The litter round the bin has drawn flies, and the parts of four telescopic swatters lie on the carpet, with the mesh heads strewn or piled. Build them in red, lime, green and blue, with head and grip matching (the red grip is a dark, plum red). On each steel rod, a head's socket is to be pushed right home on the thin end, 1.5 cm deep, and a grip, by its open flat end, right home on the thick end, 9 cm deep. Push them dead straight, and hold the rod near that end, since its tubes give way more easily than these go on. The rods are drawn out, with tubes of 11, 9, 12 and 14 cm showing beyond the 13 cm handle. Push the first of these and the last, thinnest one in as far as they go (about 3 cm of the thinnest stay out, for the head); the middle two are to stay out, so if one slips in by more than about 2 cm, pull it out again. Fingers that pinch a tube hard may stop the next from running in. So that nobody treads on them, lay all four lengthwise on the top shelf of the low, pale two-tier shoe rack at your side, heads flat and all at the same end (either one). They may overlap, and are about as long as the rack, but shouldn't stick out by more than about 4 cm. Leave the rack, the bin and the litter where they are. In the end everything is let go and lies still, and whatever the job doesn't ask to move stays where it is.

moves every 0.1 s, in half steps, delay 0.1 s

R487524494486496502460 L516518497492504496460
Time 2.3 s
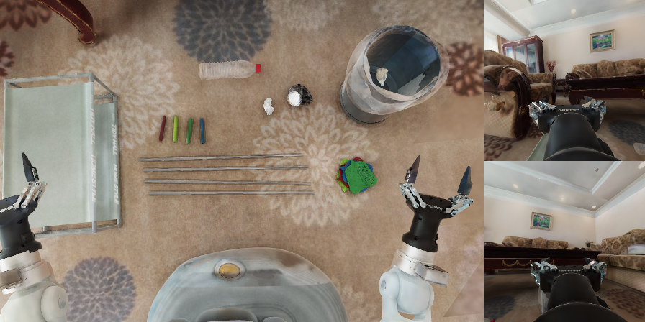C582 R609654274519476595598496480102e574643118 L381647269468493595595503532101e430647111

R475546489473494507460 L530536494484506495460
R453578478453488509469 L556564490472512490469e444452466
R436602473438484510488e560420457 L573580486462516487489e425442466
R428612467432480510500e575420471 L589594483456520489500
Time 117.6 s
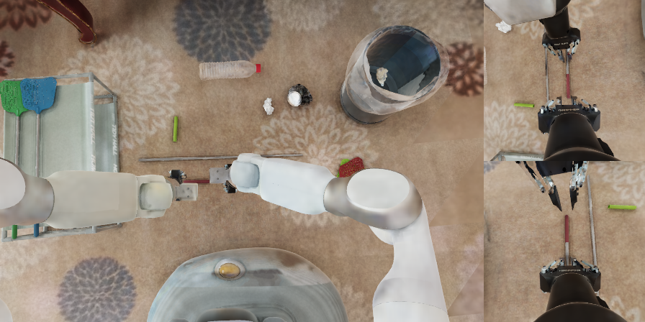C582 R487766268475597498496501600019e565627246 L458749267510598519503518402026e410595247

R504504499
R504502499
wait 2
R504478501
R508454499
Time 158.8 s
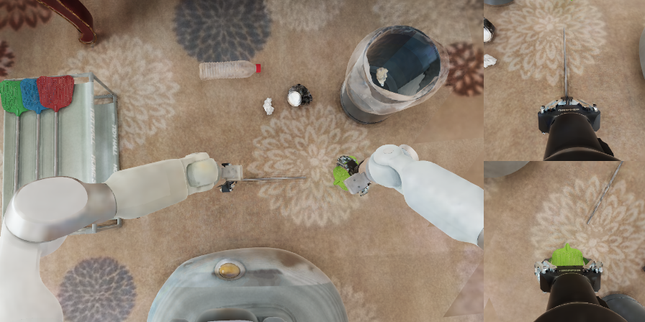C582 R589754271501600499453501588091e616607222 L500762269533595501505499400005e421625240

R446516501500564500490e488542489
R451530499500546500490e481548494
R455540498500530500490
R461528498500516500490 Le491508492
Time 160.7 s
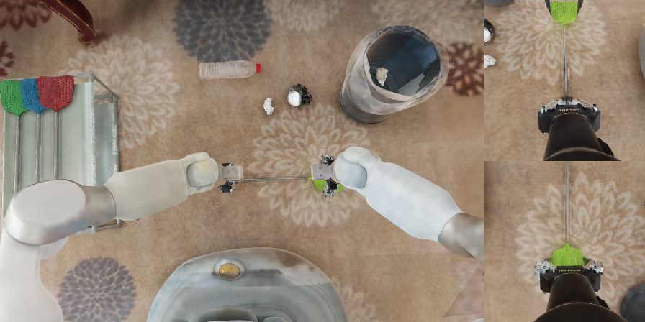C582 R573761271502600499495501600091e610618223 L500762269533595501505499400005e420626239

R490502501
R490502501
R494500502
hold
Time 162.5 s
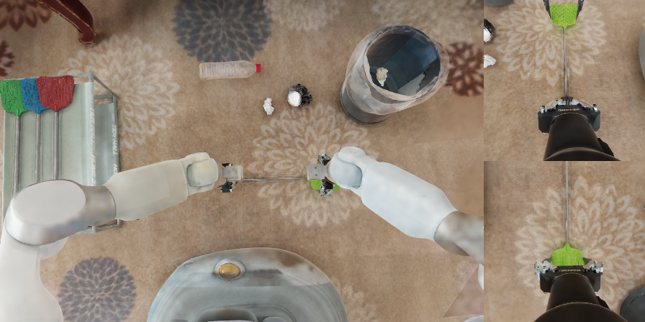C582 R570762272502600499495501600091e609619224 L500762269533595501505499400005e419626239

R489500499 Le493508492
R476502497
R463502497
R440502497
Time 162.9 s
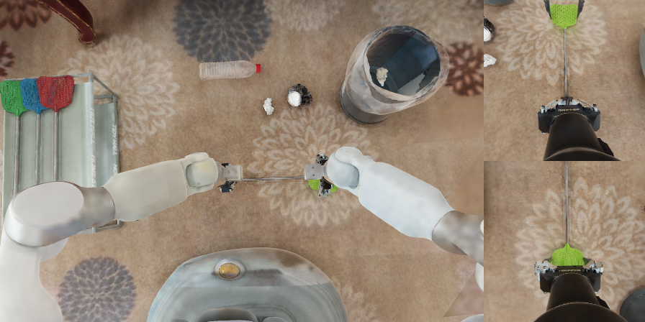C582 R568762272503600499495501600091e607620225 L500762269532595501505499400005e419627238

R425502495
R416504494
R416504494
R444502495
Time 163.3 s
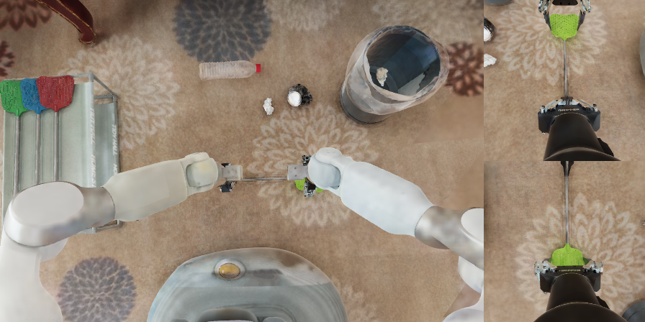C582 R555763271503600499495501600091e603623228 L500762269532595501505499400005e419627238

R444502495
R442504496
R444504495
R453502497 L504496501
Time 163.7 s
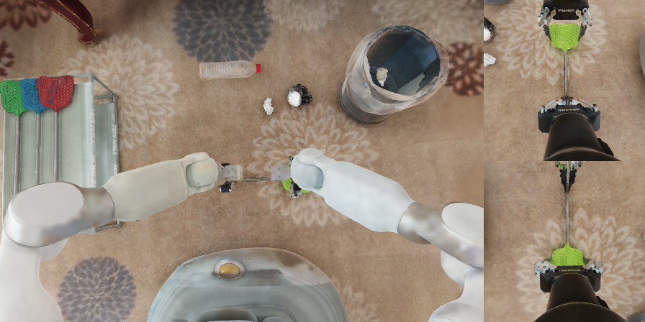C582 R545763271503600499495501600091e598626230 L499762269532595501506499400005e419627238

R448502496 L506496500
R442500496 L508494499
R441498494 L515492499
R443498494498498507490 L518490498
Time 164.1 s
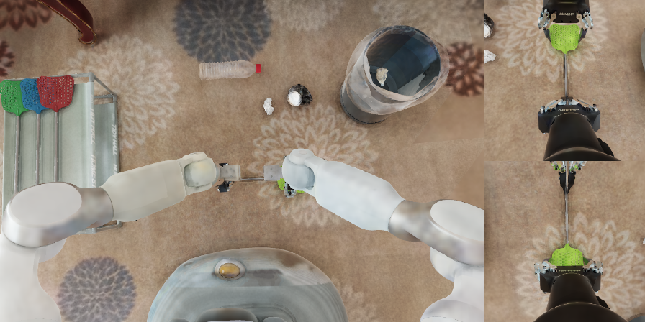C582 R542764271505600500496500600091e594628231 L497763269531595501506499400005e418627238

R445498493498498507490 L520490498
R445498493498498507490e478500516 L525490498
R444498491498496507490e478498518 L527488498
R445496493498494507490 L529488499
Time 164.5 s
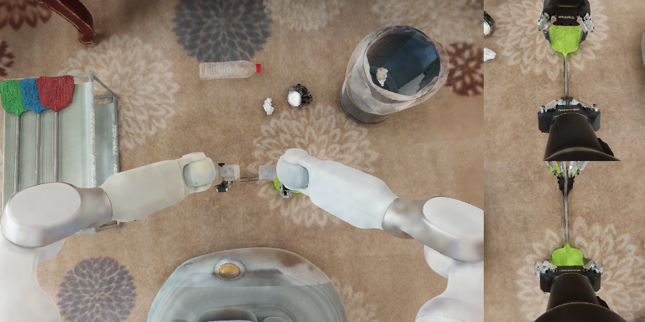C582 R539765271505600499497501600091e592628232 L496763269530595501506499400005e418627238

R445496493498496507490 L529486499503502495496
R449496492498496507490 L531486498503502495496e501506496
R453494490498496507490 L530486496500502494496
R460494492498496507490 L532488496499502492496
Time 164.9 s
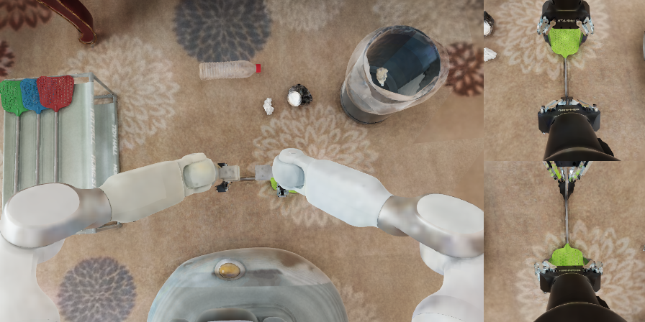C582 R536765271505600499497501600091e590628234 L496763270529596502506500400005e417627237

R461494492498496507490 L531488498500502494496
R462496494500496506490 L531488498500502494496
R464496493500496506490 L528488497500502494496
R464496493498498507490 L528490497500502494496
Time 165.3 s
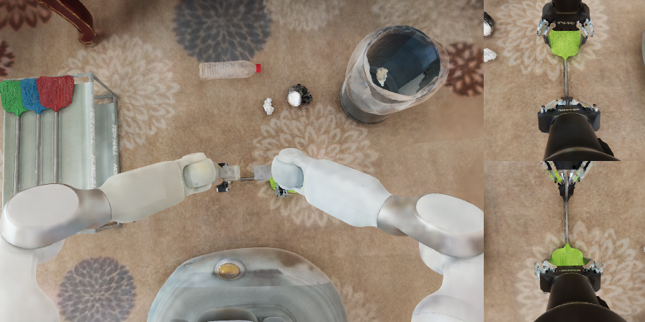C582 R535764271505600500496501600091e590628234 L496763270530595502506500400005e417628237

R468496492498498507490 L528490497500502494496
R468496492498498507490 L527490498
R468496492500496506490 L527490498
R485496494500496506514 L527490498
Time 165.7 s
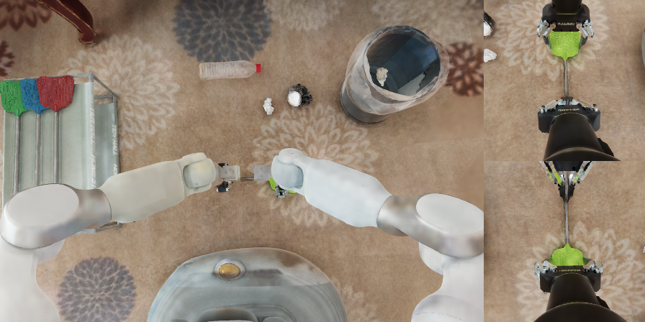C582 R535764271504600499497501600091e590628234 L496763269530595502506500400005e417628237

R503494495497496505510 L527490498
R511492496497498505509 L525490498
R532492502
R527482499 L493502504
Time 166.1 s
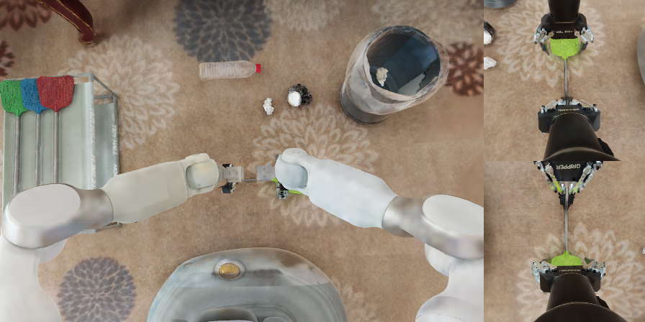C582 R536763270501600499495501600100e593627233 L501761269533594501505499400005e418628237

R512470498501498502500 L493502504
R525454500499498504500 L495500504
R547446501500500506500
R563448505502500506500 L478488499499500504496
